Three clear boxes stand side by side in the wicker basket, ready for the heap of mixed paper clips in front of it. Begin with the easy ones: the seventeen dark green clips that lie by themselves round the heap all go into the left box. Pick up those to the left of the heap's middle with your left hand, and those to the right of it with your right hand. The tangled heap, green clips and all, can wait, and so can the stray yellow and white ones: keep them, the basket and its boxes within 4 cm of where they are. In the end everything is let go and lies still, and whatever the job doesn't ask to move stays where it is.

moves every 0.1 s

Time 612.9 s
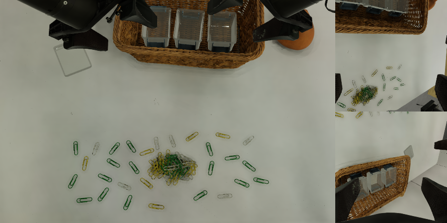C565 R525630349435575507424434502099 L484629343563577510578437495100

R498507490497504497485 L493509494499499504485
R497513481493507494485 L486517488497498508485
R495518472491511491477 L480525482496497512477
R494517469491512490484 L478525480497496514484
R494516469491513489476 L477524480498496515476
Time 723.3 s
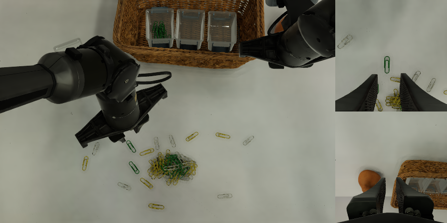C565 R548648344500594535400500499016 L480669317501600501583499556023

L500516494
L499514494
L499511495
L499509495
L499508495
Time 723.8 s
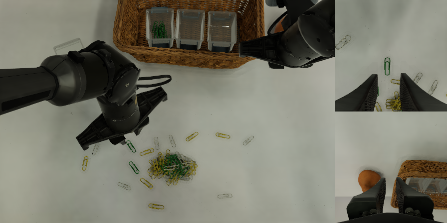C565 R548648344500594535400500499016 L480671317501600501583498556023

L499508495
L499508495
L500507495
L500504497
L500502499
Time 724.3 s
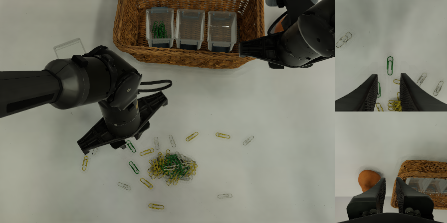C565 R548648344500594535400500499016 L480673315500600500583500556023

hold
hold
L500509500
L501518501
L501523501
L501522501
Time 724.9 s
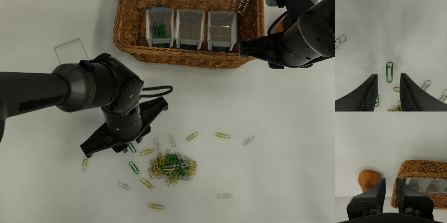C565 R548648344500594535400500499016 L480679315500600499583500556023

L501515501
L500510501
L500506501
L500505501
L500502501500499500477
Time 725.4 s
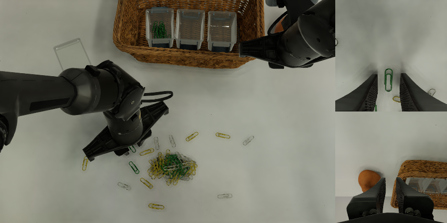C565 R548648344500594535400500499016 L480682316501600500583499556017

L500500501500499500477
L498500499500500501490
L498499499499500501495
L498491500499500501495
L498483501499500501495
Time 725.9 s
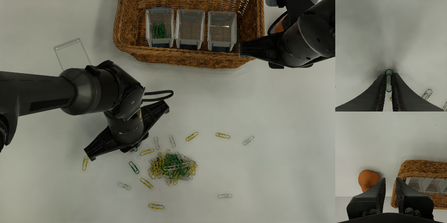C565 R548648344500594535400500499016 L480682315501600500582499557006

L499476503
L502470509
L503476510
L501484507
L500490505
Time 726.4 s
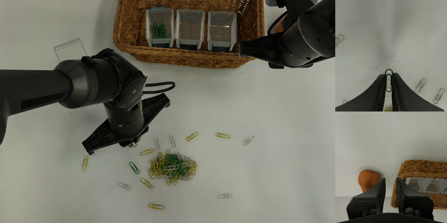C565 R548648344500594535400500499016 L481677316500600499582501557006

L500491504
L500491505
L500491505
L500493504
L500496503
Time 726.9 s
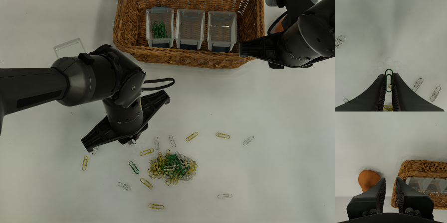C565 R548648344500594535400500499016 L481675317500600500582500557006

L500498501
hold
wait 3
L502492510503503500495
L504485520506506500495
L506478529508509501495
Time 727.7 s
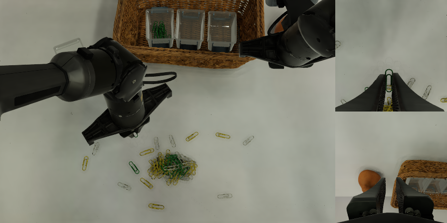C565 R548648344500594535400500499016 L482672321501600503584498554006

L506476533509511502495
L506476535510511502495
L505477535510511503495
L505479535509511503495
L505482536509511504495
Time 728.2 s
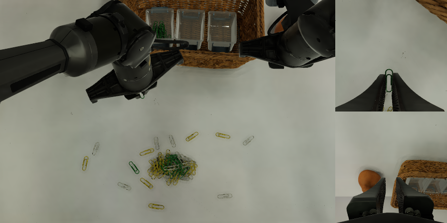C565 R548648344500594535400500499016 L485661334501599516590492542007

L505486536508511504495
L505489536508511505495
L505491538508511505495
L506493539509511506495
L507495540509511506495
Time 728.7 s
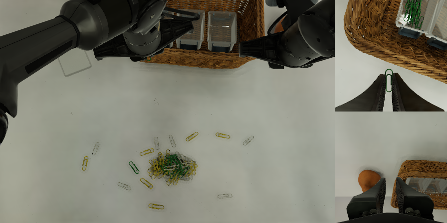C565 R548648344500594535400500499016 L489653352501595530596491525007

L507497540509511506495
L507500541508511506495
L507503542508511506495
L507507542506511506495
L507511541503510507495
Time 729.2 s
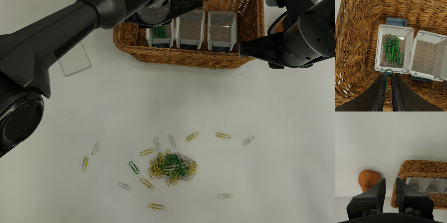C565 R548648344500594535400500499016 L492652368500592540599495511007

L504523534500508506495
L501533527499506505495
L500540520499504503495
L500542516
L502535513
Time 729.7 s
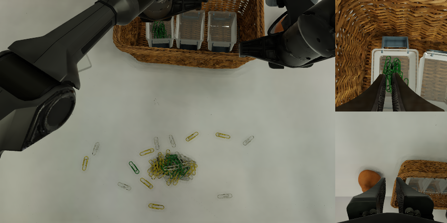C565 R548648344500594535400500499016 L492662379497592540600502504007

L504528512
L504516508
L505508504
L504493497501500498514
L505480492501500498511
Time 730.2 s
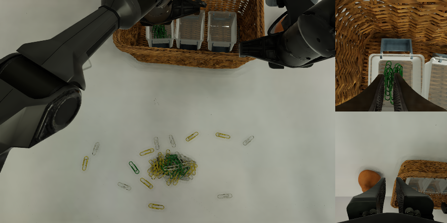C565 R548648344500594535400500499016 L491667381497592540600502503013

L504470486501500498507
L505462483
L504470472497497497500
L502481463494494496500
L499494456492491495500
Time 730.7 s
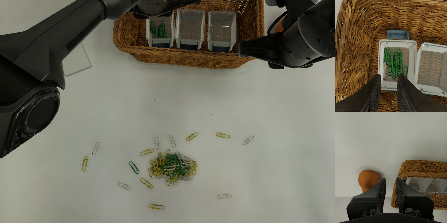C565 R548648344500594535400500499016 L491654374498592539600500505017

L498502453492490495500
L499506453492489495507
L501507455493489495507
L501507456493489494500
L500508456494490494500
